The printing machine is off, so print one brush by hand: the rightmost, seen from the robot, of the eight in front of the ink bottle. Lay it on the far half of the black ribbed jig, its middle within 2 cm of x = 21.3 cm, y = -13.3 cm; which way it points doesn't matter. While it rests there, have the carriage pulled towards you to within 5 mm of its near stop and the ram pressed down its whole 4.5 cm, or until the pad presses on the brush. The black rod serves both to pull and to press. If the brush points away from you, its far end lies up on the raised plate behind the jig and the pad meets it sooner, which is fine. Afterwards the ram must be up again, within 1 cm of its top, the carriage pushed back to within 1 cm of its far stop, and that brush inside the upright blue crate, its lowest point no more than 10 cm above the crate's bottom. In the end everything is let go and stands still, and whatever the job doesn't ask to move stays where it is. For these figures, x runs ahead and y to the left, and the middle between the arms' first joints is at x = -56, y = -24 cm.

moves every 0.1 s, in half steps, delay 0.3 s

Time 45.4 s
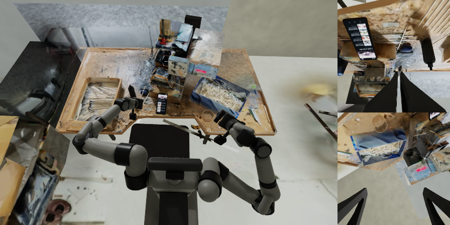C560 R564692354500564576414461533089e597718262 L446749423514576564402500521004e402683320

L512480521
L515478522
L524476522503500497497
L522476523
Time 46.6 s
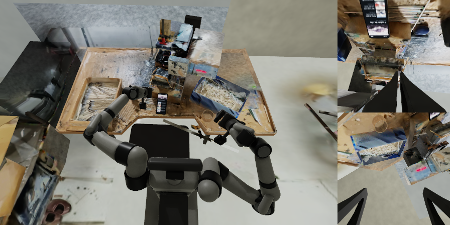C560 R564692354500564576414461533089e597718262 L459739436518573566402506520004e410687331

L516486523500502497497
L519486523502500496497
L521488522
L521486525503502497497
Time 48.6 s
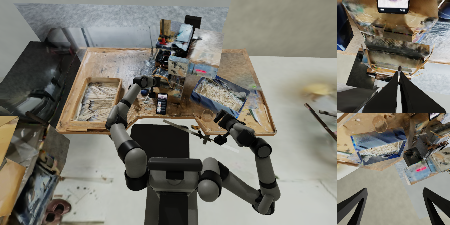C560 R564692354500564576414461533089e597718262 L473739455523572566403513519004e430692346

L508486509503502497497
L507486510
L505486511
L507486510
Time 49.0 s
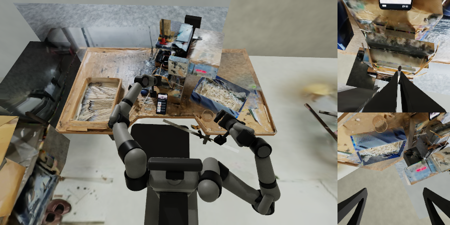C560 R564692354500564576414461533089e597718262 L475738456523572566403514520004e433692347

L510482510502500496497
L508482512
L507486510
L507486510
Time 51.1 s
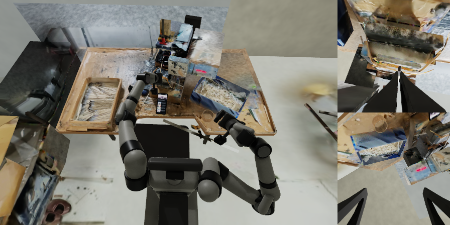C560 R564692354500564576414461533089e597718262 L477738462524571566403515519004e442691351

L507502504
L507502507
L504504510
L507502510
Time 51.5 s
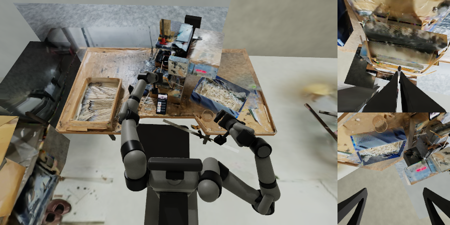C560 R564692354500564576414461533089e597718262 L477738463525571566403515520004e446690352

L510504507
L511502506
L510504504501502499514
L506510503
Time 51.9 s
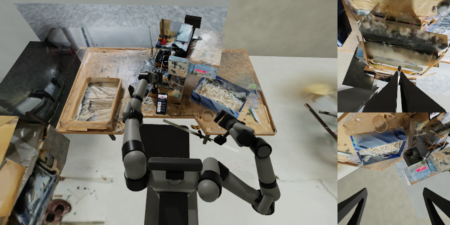C560 R564692354500564576414461533089e597718262 L477739465524571566403515519004e450689353

L504510502
L504512499
L503512497
L501508499
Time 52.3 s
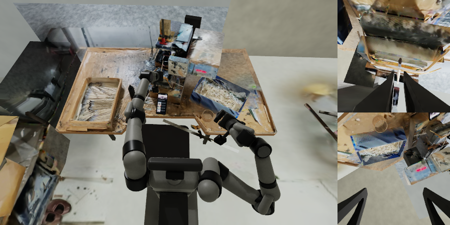C560 R564692354500564576414461533089e597718262 L478737466525569568403515520016e453689353

L500508497
L500510497
L500506497
L501504499
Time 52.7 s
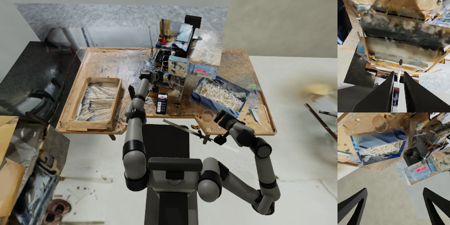C560 R564692354500564576414461533089e597718262 L478738466525570567403515520016e453690353

hold
hold
hold
hold
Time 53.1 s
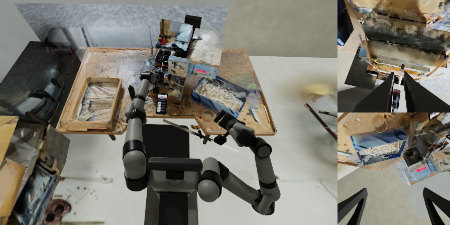C560 R564692354500564576414461533089e597718262 L478739466525570567403515520016e453690353

L494476494
L489452488501496499500
L461432493513482499519
L439416503524470499519
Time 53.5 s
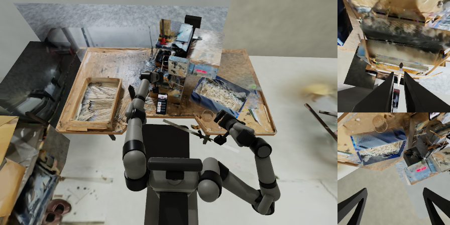C560 R564692354500564576414461533089e597718262 L480740464527571565404518521016e449689352

L428436497523466498526
L431444497520466495518
L445450497517468495524
L459442503519468493516
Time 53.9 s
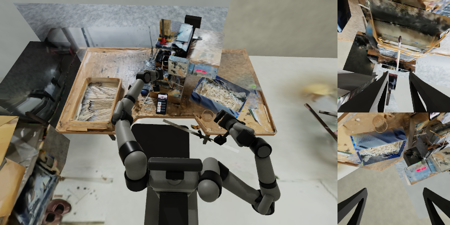C560 R564692354500564576414461533089e597718262 L474724463517561577402518508041e434687347

L474424514521472488517
L484420521523476484511
L491412528524476482515
L498402532524476482511
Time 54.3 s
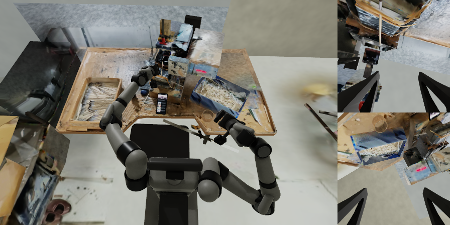C560 R564692354500564576414461533089e597718262 L465712464503550587403523489068e425686343

L510412540523478484512
L515430544523480486508
L509456533516488490505
L511478517507496496500
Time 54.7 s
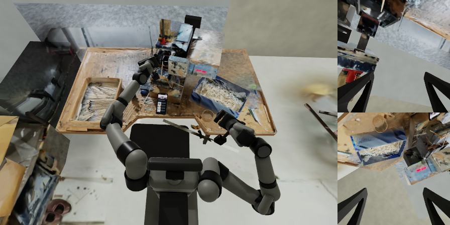C560 R564692354500564576414461533089e597718262 L464697470493536593410537479085e427686344

L505490511504498499500
L501488513506498497500
L504484513506498497500
L505486511506498497500
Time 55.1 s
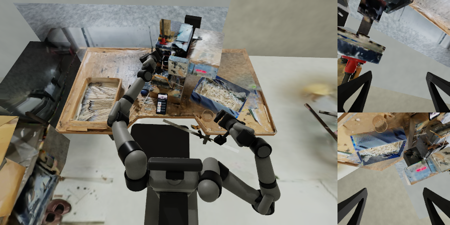C560 R564692354500564576414461533089e597718262 L465694475488531594412541475089e434687347

L505486511506498497500
L504484510507498499500
L504486510507498499500
L505486511506500497500
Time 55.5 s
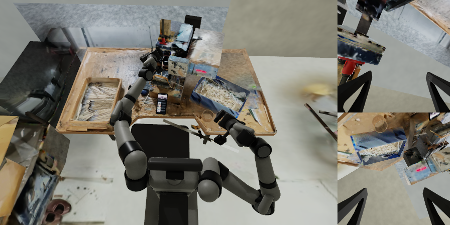C560 R564692354500564576414461533089e597718262 L465693477488529595413543475089e436687349

L504486510
L504484510504498499500
L505484511506498500500
L507488507
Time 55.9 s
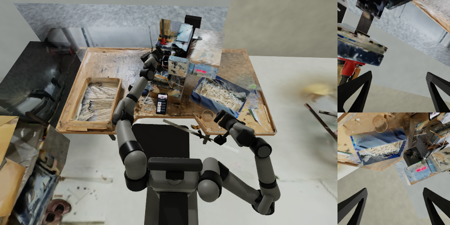C560 R564692354500564576414461533089e597718262 L465693479487528595414544475089e439688350

L504486502
L500486500
L499488501
L499488501
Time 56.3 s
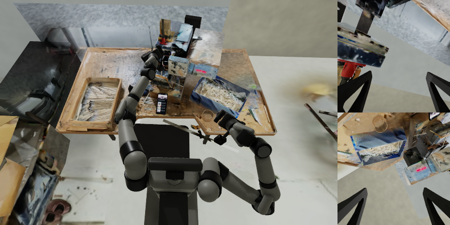C560 R564692354500564576414461533089e597718262 L466693480486527595414544475089e441687350

L500488500
L500488500
L501492501
L501494501
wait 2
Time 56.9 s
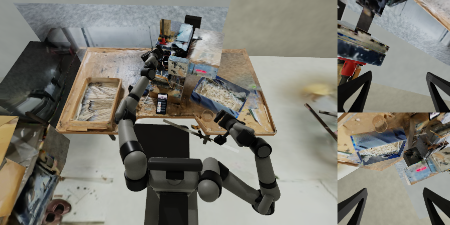C560 R564692354500564576414461533089e597718262 L466692480486526596414544475089e441687350

hold
R501500501e500500500
R503498506e501500504
R507498510501500501500e503500506
R510496516501502504500e504502510
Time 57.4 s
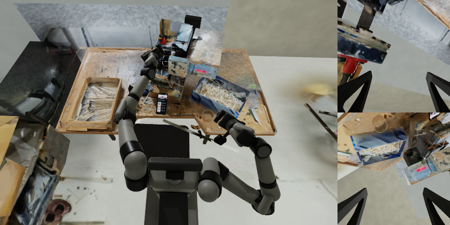C560 R564692354500564576414461533089e597718262 L466691480486525596414544476089e441687350

R512492521504502507500e505502514
R515490527504502507500e505502517
R518490533505502509500e508500520
R520486536507504510500e508500523
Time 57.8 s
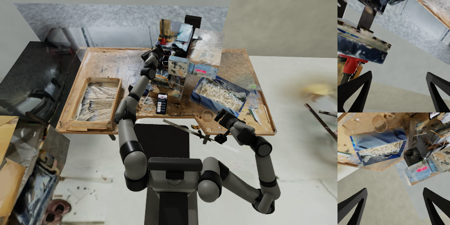C560 R565692357499564577415459533089e598718264 L466691480486525596414544476089e441687350

R522486540505504511500e509500527
R523484544505504511500e511498531
R522484549505502511500e509498533
R520484550508502512500e511498534
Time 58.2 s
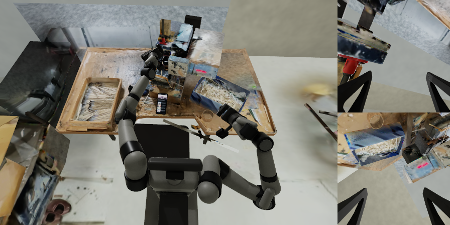C560 R568691364497563578418454533089e599718268 L466691480486525596414544476089e441687350

R519484554508504512500e509496536
R519484557507504510500e509494538
R516484560507502510500e510490543
R511482561507500510500e509490541
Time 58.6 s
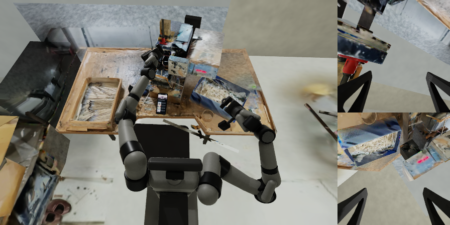C560 R572690374493560580422447533089e601718275 L466691480486525596414544476089e441687350

R507486562505500509500e509486544
R503486564507500507500e508484543
R499486565507500507500e506482544
R493488565506500506500e505480545
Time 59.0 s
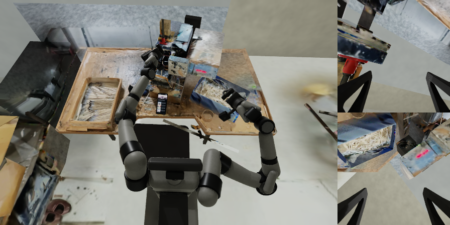C560 R573689387489558581425442532089e603716283 L466691480486525596414544476089e441687350

R486488563506500503500e505478545
R480486563506498500500e503474544
R475488560507496499500e502472542
R472490557507496499500e499470540
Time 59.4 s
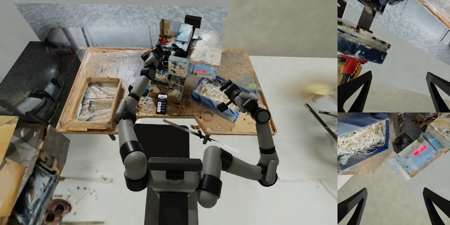C560 R571689400487556582427439530089e604712292 L466691480486525596414544476089e441687350

R465494553507496496500e498468538
R462496550506496494500e496466537
R457496544506494492500e495464535
R455496540506492489500e494462534
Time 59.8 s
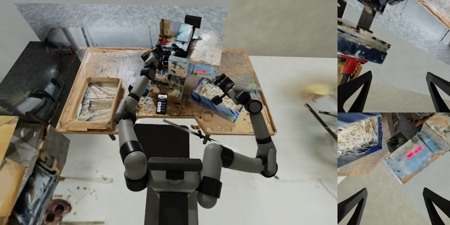C560 R565691412485554583425439526089e604706300 L466691480486525596414544476089e441687350

R451498536507492487500e492462530
R450500531509492486500e492460527
R449502524509490486500e491460522
R450504520507490485500e491460520
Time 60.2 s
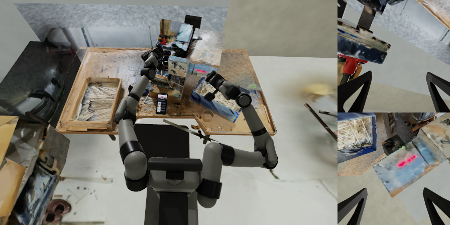C560 R555694419484554583419445520089e603699306 L466691480486525596414544476089e441687350

R453508514507490482500e490460518
R453510509507490482500e488460514
R455510505509488483500e488460511
R456512500509488480500e488462508
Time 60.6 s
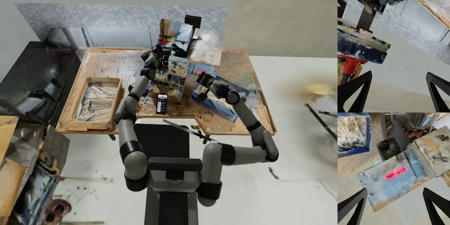C560 R544698423484553583412455512089e601692310 L466691480486525596414544476089e441687350

R462516498509488480500e489462505
R463516494509488480500e487464504
R469516491509488480500e489466503
R471516489507488482500e489468500
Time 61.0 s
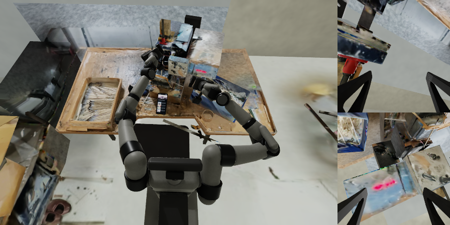C560 R534704422483552584406467502089e599685312 L466691480486525596414544476089e441687350

R478518488507488482500e489468500
R480518488506488483500e489470497
R483518485506490483500e490474496
R486514486507490485500e490476496
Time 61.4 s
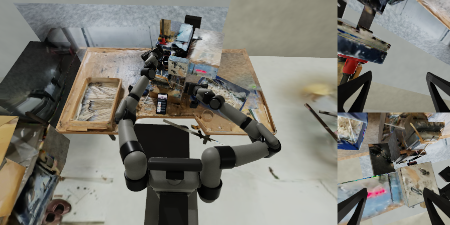C560 R528710419483551584402480492089e597678312 L466691480486525596414544476089e441687350

R486516486506490486500e493480496
R492514488505492487500e493482496
R496512490504492490500e493484496
R496510490503494492500e496486496
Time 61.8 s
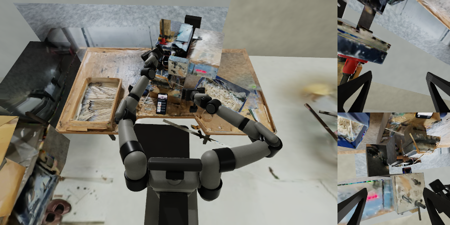C560 R525715415482551584402492484089e595674311 L466691480486525596414544476089e441687350

R499508493502496493500e496490496
R500504497503498494500e497492497
Re499494499
Re499498499
